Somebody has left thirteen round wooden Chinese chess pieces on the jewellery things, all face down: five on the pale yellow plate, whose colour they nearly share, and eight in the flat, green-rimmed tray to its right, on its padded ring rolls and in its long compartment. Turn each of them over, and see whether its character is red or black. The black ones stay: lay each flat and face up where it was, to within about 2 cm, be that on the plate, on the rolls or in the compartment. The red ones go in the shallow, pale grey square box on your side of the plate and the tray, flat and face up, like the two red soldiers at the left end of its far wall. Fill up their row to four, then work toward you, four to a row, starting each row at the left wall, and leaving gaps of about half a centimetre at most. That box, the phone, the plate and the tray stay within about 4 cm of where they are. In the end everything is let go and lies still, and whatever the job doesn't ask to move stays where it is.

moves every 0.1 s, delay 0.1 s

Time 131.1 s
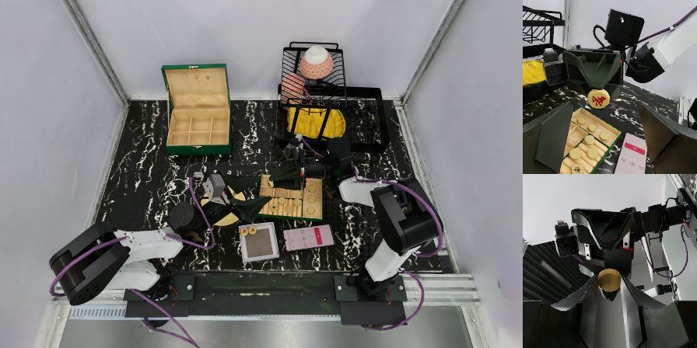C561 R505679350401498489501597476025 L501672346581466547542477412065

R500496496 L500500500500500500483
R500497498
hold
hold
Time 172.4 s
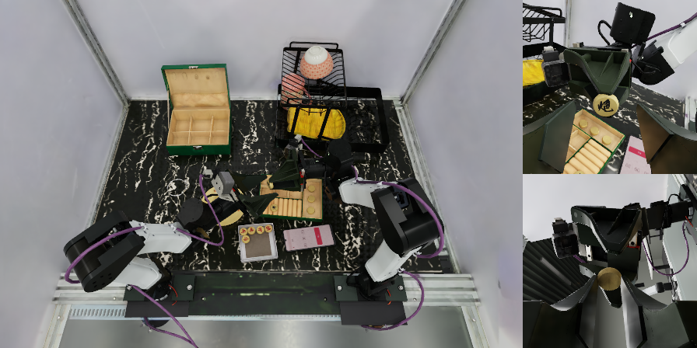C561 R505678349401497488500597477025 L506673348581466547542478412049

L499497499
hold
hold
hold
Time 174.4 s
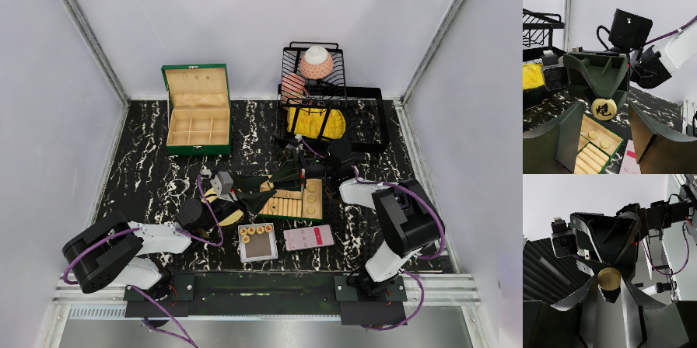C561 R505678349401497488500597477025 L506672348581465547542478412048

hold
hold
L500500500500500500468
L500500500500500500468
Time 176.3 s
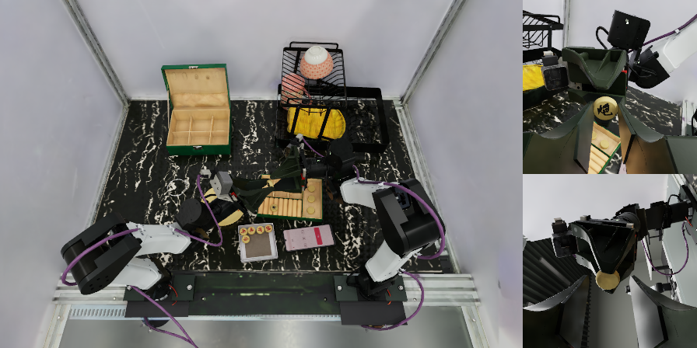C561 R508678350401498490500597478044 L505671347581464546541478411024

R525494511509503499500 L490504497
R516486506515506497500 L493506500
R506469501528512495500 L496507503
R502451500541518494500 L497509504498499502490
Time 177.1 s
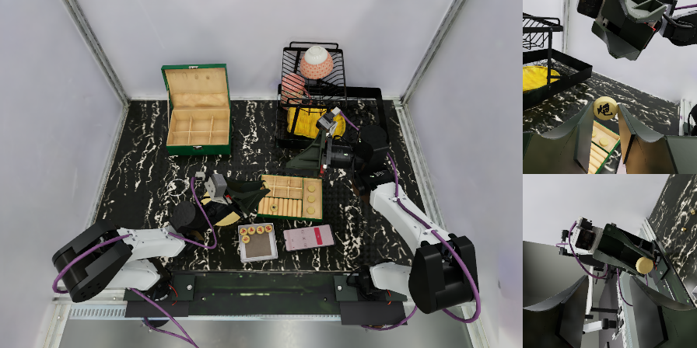C561 R516656351402499521507591540044 L503672346581465546541479411024

R500443518556537490500 L516524509490501522490
R502439519557538491500 L525528513487501531490
R505438520555538492500 L534537518483502544490
R507438521553537493500 L539554517479503554490
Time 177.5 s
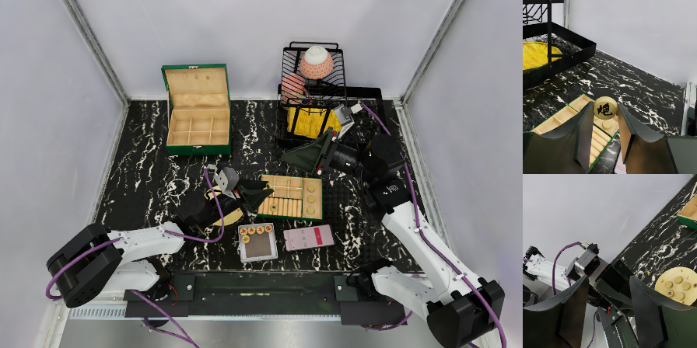C561 R514640351411487545530557576044 L509675351586488549546478414024

R509446520543532494500 L539573514474504563490
R510451519537527496500 L535590511471504569490
R510459515526520499500 L527595509471504571490
R509464509519513502500 L520588506472504571490
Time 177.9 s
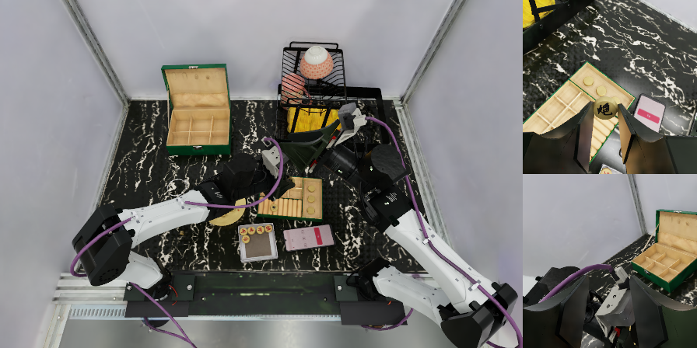C561 R514633355421478557550529581044 L525687358583535543551482416024

R507468505513508504500 L510575501476504562490
R505470502510504505500 L500565495480504554490
R503472500508502505500 L486554488486504539490
R502473499507501505500 L481544486491503527490
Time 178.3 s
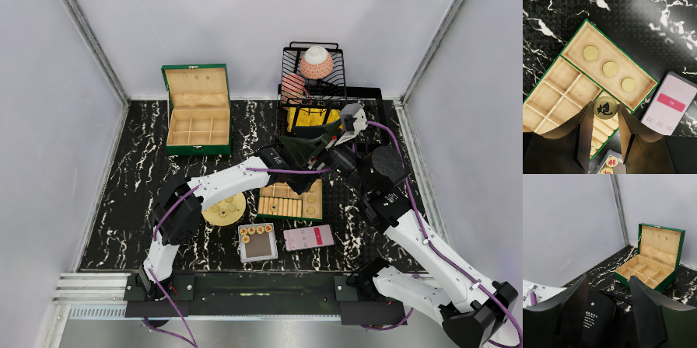C561 R516630357425474561557521579044 L537711363549583526556492418024

R501477499506501504500 L481531486495503517490
R500485499504501503500 L491520492499503509490
R498496501 L498514496501503505490
R497504502 L500512496501503504490
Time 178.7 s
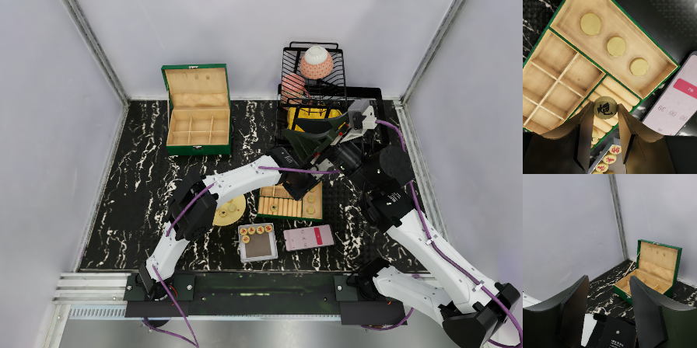C561 R517623356427466560557518580044 L532717361539589521557494418024

R498505502 L501511497501503503490
R499504501 L501510497502503503490
R499503499 L501510497502503503490
R500503499 L502509497502503503490
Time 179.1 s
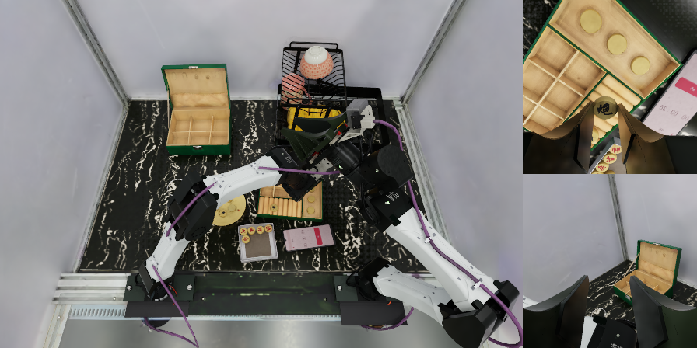C561 R516623357427467560557519580044 L531719361538590521557495418024

R500503499 L503506498502503502490
R500503500 L503505499
R500503500 L502502500
R500503500
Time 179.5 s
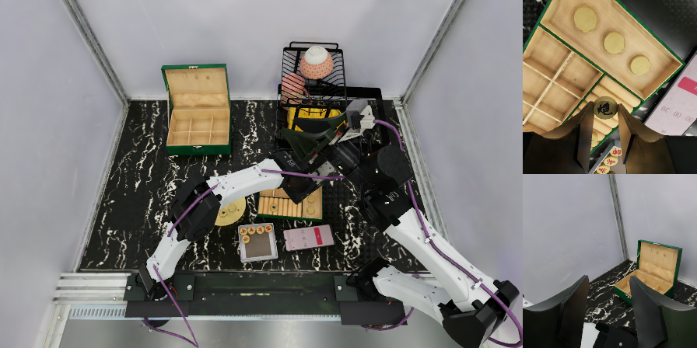C561 R516623357427467560557519580044 L532720360537590521555497416024

R500503500
R500503500
R500503500
R500503500
R500502500
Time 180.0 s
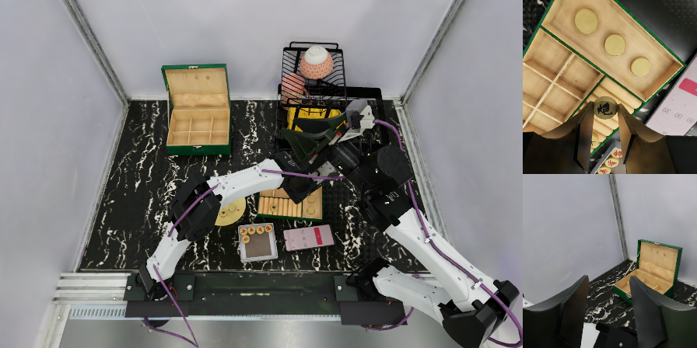C561 R516624357427467560557519580044 L532720360537590522555498416025

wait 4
L500502500
L501505500
L501511500
L500517499
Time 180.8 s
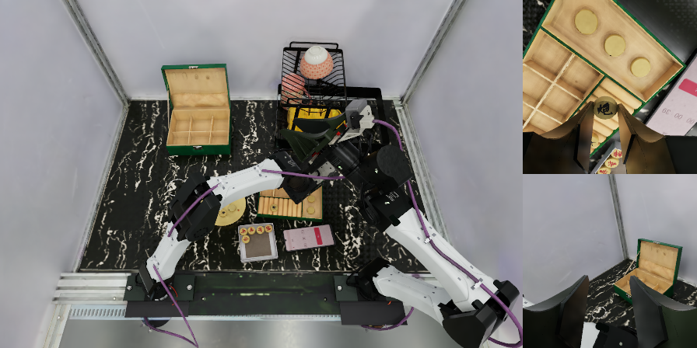C561 R516624357427468560557519580044 L532721360538590522555498416025

L500519499
L500518499
L502514500
L502511500
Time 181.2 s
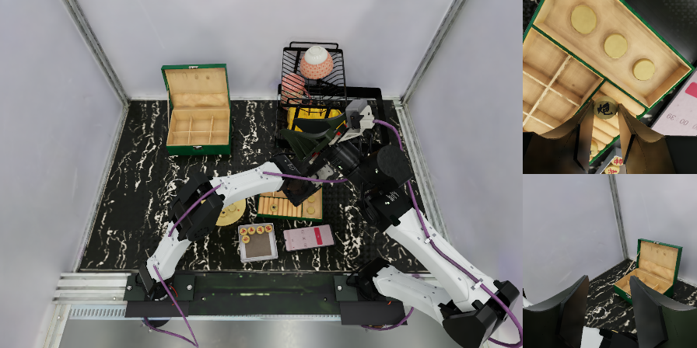C561 R516624357427468560557519580044 L531725360537590522555498416025

L502507500
L502506500
L501505499
L500505499
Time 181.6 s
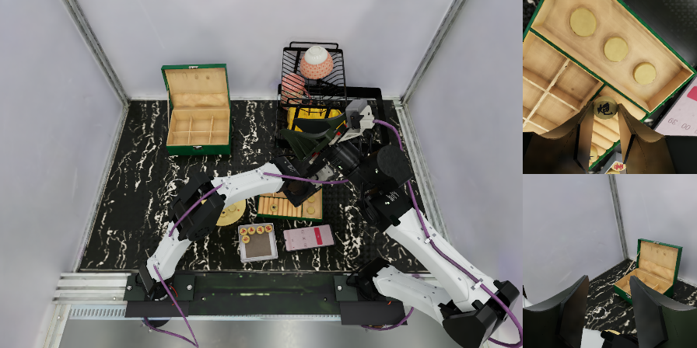C561 R516624357427468560557519580044 L532726360538590522555498416025

L500504499499500501514
L500504499499500501508
L500504499499500501506
L500502499
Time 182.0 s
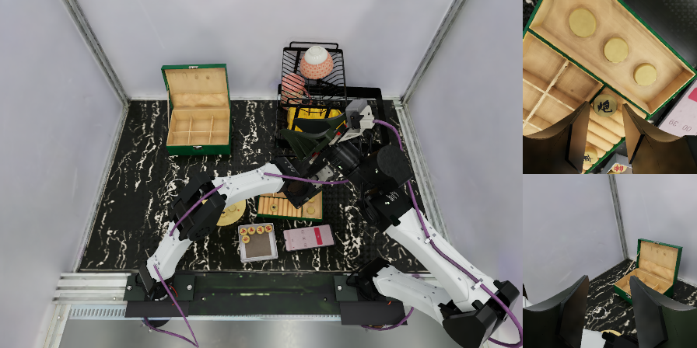C561 R516624357427468560557519580044 L532727360537590522555498416033

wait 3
L500492499
L500484499
L500472499
L501461500
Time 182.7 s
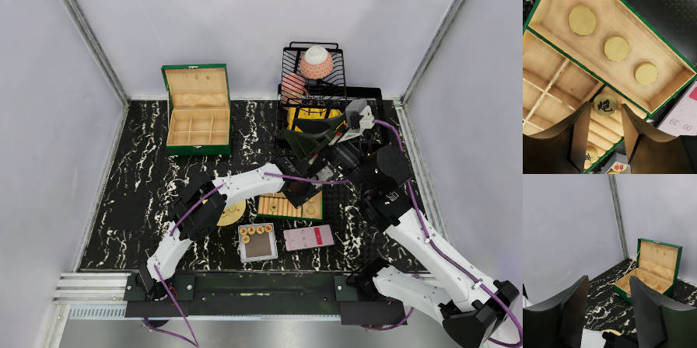C561 R516624357427468560557519580044 L532726360537591521555498416032

L492464499500497499500
L481472498499494500500
L454482496497485502505
L434481496498477501505
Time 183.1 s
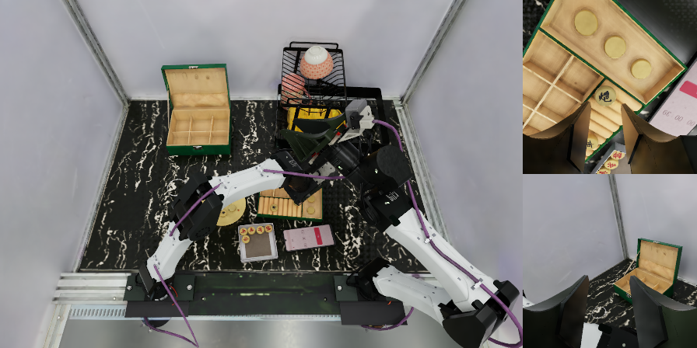C561 R516624357427468560557519580044 L530723359534592520557497418033

L416476501499469500500
L411472509502464498500
L413473513504462497500
L413480511504462498500
